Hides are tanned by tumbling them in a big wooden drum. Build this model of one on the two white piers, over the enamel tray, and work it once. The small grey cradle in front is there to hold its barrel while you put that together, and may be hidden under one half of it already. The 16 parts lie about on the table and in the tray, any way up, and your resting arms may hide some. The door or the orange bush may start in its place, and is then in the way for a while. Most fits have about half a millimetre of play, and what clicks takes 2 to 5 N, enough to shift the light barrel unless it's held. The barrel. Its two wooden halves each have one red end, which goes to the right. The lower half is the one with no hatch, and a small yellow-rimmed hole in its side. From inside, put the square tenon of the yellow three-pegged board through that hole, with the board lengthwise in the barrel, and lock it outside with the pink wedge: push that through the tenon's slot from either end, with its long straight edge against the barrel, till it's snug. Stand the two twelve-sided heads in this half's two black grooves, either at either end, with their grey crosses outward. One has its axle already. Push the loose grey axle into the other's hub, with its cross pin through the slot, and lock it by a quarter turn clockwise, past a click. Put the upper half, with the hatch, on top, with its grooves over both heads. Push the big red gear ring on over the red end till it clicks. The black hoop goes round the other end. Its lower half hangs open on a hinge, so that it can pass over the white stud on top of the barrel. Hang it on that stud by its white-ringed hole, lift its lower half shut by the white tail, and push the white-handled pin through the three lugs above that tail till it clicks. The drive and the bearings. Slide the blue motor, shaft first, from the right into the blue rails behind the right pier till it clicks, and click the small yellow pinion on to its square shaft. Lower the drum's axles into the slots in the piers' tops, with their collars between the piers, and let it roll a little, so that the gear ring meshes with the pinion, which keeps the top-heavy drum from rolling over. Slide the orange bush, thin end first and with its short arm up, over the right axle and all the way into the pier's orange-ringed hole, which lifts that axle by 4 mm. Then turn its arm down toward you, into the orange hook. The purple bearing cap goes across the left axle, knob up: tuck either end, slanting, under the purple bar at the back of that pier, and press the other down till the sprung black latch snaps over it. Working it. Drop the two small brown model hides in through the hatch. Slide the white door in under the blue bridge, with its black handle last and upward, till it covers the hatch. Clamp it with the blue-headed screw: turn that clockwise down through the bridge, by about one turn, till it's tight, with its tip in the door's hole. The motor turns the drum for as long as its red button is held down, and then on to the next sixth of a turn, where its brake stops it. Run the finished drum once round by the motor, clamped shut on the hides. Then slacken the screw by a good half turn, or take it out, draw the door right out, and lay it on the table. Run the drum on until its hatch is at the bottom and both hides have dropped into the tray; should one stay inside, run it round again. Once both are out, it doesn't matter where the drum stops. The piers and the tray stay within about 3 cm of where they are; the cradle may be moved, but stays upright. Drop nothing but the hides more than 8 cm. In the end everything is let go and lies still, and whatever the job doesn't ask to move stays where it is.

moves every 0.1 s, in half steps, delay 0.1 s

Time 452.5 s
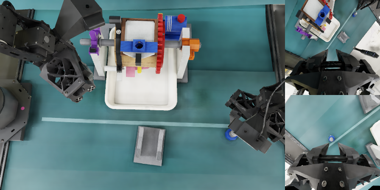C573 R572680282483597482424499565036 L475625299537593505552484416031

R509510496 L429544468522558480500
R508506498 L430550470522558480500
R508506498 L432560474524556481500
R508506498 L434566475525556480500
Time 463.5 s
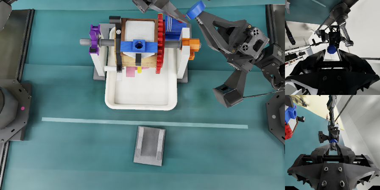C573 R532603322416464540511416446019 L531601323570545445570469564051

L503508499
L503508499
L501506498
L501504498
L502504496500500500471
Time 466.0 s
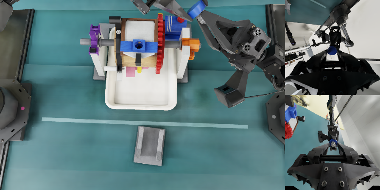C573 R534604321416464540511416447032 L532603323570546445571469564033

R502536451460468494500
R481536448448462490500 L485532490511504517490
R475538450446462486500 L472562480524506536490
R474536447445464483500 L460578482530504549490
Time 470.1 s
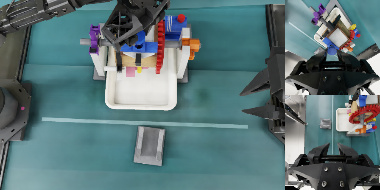C573 R561637288443582502503499600032 L502633328501600508574494567033

hold
hold
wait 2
L501504498
L501508498
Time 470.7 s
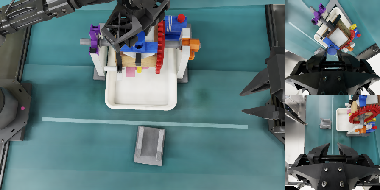C573 R561637288443582502503499600032 L502633327501600508574494567033

L501512503
L501512503
L501512503
L499512502
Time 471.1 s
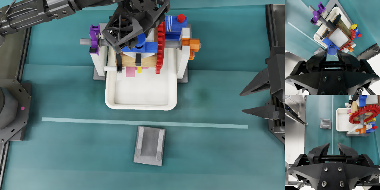C573 R561637288443582502503499600032 L502635327501600508574494567033

L498512504
L498514504
L501518503
L500500500500500500490
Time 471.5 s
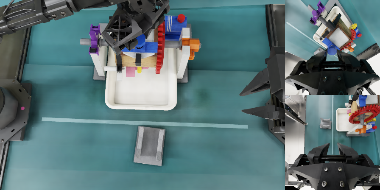C573 R561637288443582502503499600032 L502636327502600508574493566033

L500500500
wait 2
L499502502500544504490
L500502500501588507490
L499502502501612510490
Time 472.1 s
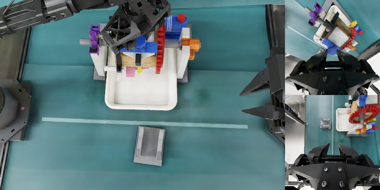C573 R561637288443582502503499600032 L502636327502600508585494553033

L501502503501616510490
L501504503503616511490
L501502503501616510490
L502504501503616511490
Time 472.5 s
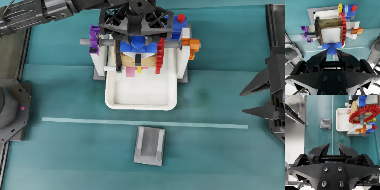C573 R561637288443582502503499600032 L502636327502600508598499480033

L502504501503616511490
L503506504503616511490
L501506503501618510490
L501506503501616510490
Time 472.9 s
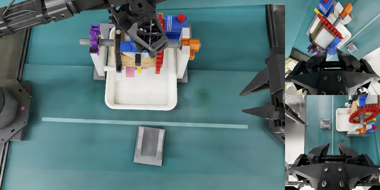C573 R561637288443582502503499600032 L502636327502600508557505418033

L502506501501616510490
L501504503501616510490
L501504503503616511490
L501504503501616510490
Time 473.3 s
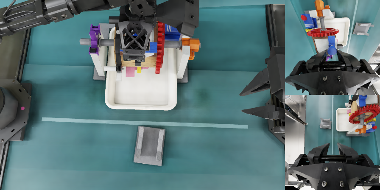C573 R561637288443582502503499600032 L502637327502600508483508402033

L501504503501618510490
L501504503501616510490
L501502503501616510490
L501502503501616510490
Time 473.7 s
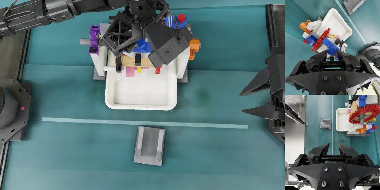C573 R561637288443582502503499600032 L502638327501600508419506442033

L502502501501616510490
L500502500500616509490
L501500503501616507490
L502500501501616507490
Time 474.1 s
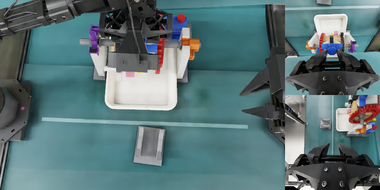C573 R561637288443582502503499600032 L502638327501600509401500514033

L501500503500616509490
L502500501500616509490
L502500501500616509490
L502500501500574504490
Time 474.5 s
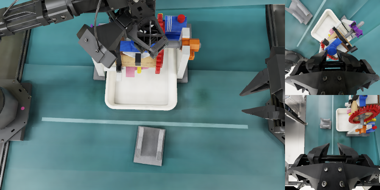C573 R561637288443582502503499600032 L502638327501600509439493579033

L501500498499530502490
L500500500498506499490
hold
hold
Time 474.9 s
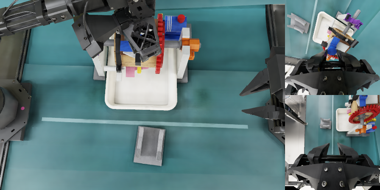C573 R561637288443582502503499600032 L502638328502600509457492590033

hold
hold
L500500500498500499518
L500500500500500500518
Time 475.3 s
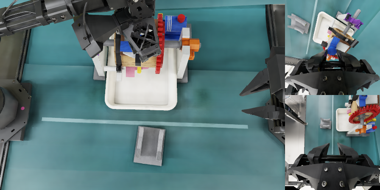C573 R561637288443582502503499600032 L502638327502600509458493590035

L501500503500500500513
hold
hold
hold
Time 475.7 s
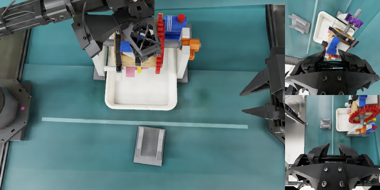C573 R561637288443582502503499600032 L502638327502600509458493591050

hold
L501502503499454497500
L501500503498410492500
L502500501497386489500
L502500501497380489500
L501500503499380490500
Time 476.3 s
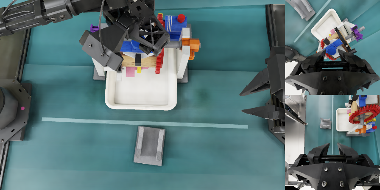C573 R561637288443582502503499600032 L502638327502600508417497555050

L502500501499380490500
L502500501497380489500
L504500500497382489500
L504500500497380489500
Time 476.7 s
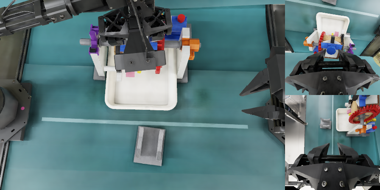C573 R561637288443582502503499600032 L502638327501600509402503480050

L505502498497380489500
L507502499498380487500
L507502499498382487500
L509500500498382487500
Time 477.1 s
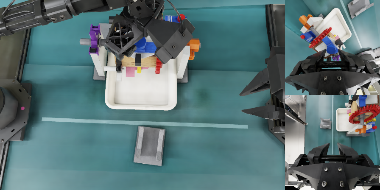C573 R561637288443582502503499600032 L501638327501600508445507417050

L508500502498380487500
L508502502499380490500
L509502500499382490500
L508498502500380488500
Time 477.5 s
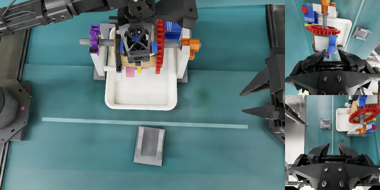C573 R561637288443582502503499600032 L501638327501600508520507402050

L507498504501380487500
L507498504501380487500
L507498504500380488500
L505498503500380488500
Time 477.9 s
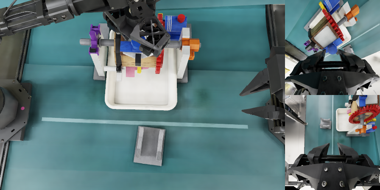C573 R561637288443582502503499600032 L501639327501600508583503445050

L507498504500380488500
L507498504500382488500
L506498506500380488500
L506498506500424491500
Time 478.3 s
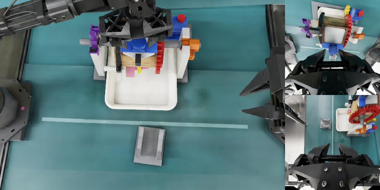C573 R561637288443582502503499600032 L502639326501600507598498519050

L506498506500470496500
L504498505501494498500
L504498505
L504498505
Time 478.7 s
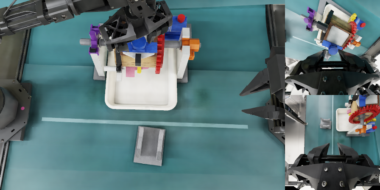C573 R561637288443582502503499600032 L502639326501600507592496540050

L504498505
L504500505
L503500504
L503500504501498498472
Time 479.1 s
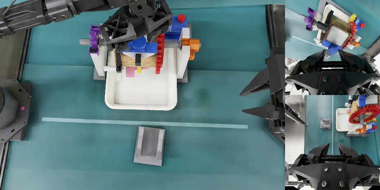C573 R561637288443582502503499600032 L502638327502600507591495541050

L501502503500498500472
L500502500500500500484
L500502500500500500489
L499502502500500500489
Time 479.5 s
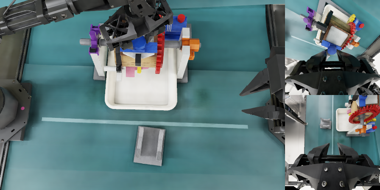C573 R561637288443582502503499600032 L502638327503600508591494541034

L500502500500500500489
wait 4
L498502499502544505490
L498502499502590508490
L498502499503616511490
L501504498503618511490
L499502497503620511490
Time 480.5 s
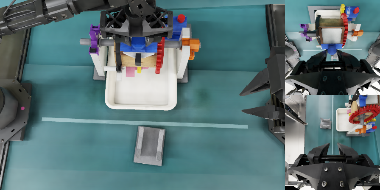C573 R561637288443582502503499600032 L502638327503600508599498488034

L499504497503620511490
L501504498503620511490
L501502498503620511490
L501502498503620511490
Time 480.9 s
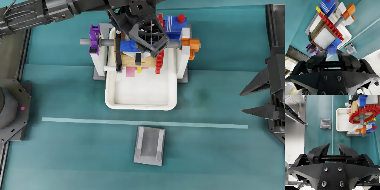C573 R561637288443582502503499600032 L502638327502600508562505422034

L502502496503620511490
L502502496501620510490
L502502496501620510490
L502502496501620510490
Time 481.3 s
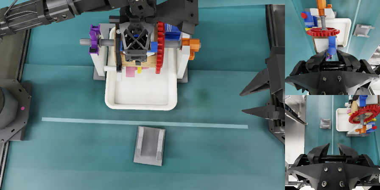C573 R561637288443582502503499600032 L502639328502600508488508401034

L501502494501620510490
L501502494501620510490
L501502494501620510490
L500502496501620510490
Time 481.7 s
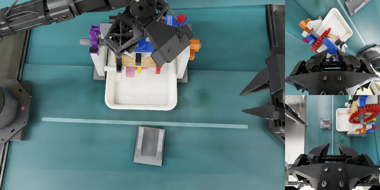C573 R561637288443582502503499600032 L502639328501600508422506438034

L499500497502620508490
L500500500500500500490
L500500500500500500490
L501500498500508500490
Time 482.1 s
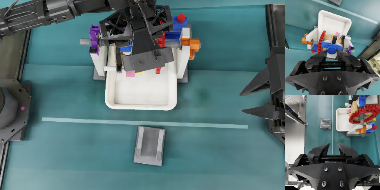C573 R561637288443582502503499600032 L502639328501600509403504475034

L501500498499516502490
L501500498500510500490
L501500498500508500490
L499500497500508500490
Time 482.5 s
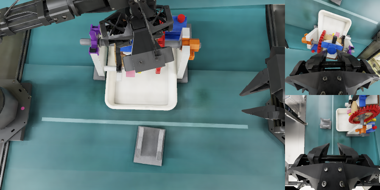C573 R561637288443582502503499600032 L502639328501600509403503477034

L500500496499506502518
L500498496500504500518
L502500496498500499513
L499500497
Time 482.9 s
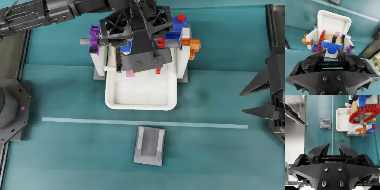C573 R561637288443582502503499600032 L502639328501600509402503480050

L500500496
hold
hold
R488494509489522494467 L498468495
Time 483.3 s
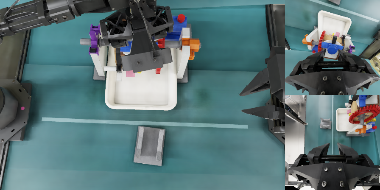C573 R561637288443582502503499600032 L502639328502600509402503480051

R475492520480542491468 L498436492500498500500
R465488531474554490482 L481424464502478488500
R464488537474558490500 L466432433503458474500
R464488537474558490500 L451440416501450464500
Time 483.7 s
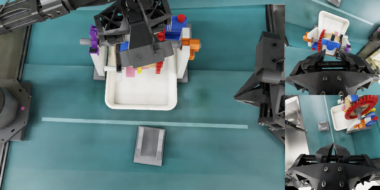C573 R556636292448585506528510596000 L500631326503600509405505470051

R464490540474558490500 L440452410498450462500
R464492540473558492500 L431472418493448464500
R465494542474560493500 L425484424488448464500
R464494544476560494500 L421498431483448465500
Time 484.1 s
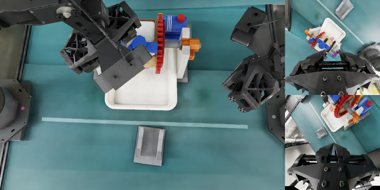C573 R550635298456589509561523576000 L489624311521597510424523439051

R465496547477560492500 L421508436480450466500
R468498549477560492500 L421520440477452467500
R469498552478560495500 L422530443474454468500
R471500553480560496500 L421540449471456470500
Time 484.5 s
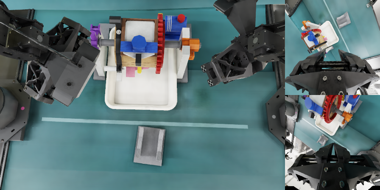C573 R543635306464593511586528543000 L473624300539592507454526415051

R472502555481560494500 L422548455465456472500
R475504557481560494500 L426560464463458473500
R477504558482562495500 L428568465461460476500
R481506560482562495500 L458550477475476486500
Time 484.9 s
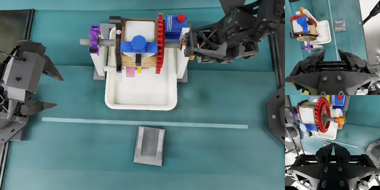C573 R538637316472595511596528504000 L458632293554584500486509401051

R482508561482562495500 L488526489491492495500
R485510565484562496500 L504514497
R487510566484562496500 L506510501
R489512565486562497500 L507508499
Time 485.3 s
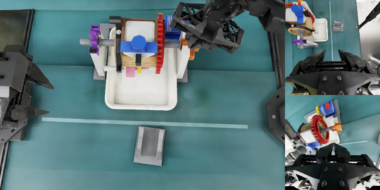C573 R534640327480597510590523463000 L453636290559581497493502400051

R491514566487562495500 L509508500
R495516563487562495500 L507508499
R498516565487562495500 L504506500
R502516567488562493500
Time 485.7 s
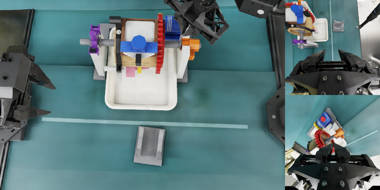C573 R531645338487599508569515429000 L454636290558581498493502400051

R505518569489562494500
R509520567489562494500
R510520565489562494500
R514522565490564492500
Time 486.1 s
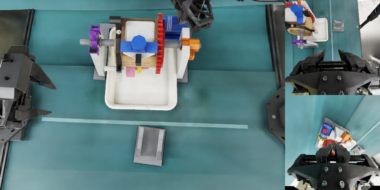C573 R531650351494600505536507407000 L454637290558582498493502400051

R516528566490564492500
R516536550492548493500
R514542537495534497500
R509524516498518499500
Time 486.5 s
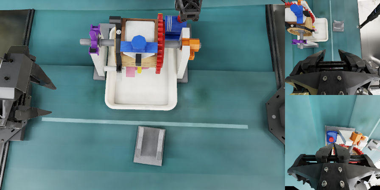C573 R533659362500600500502500400000 L454637291558582498493502400051

R505504503500508500500
R507494495
R507492495
R508492493
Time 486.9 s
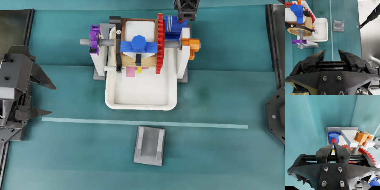C573 R533661364500600500497500400000 L454637291558582498493502400051

R508490493
R506490494
R505488496
R504486497
R501488498
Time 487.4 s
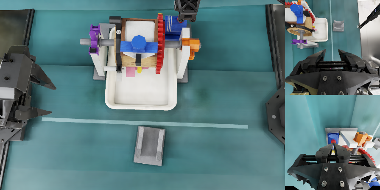C573 R534662363500600499497499400000 L454637291558582498493502400051

R500492500
hold
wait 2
R500508500
R497516501
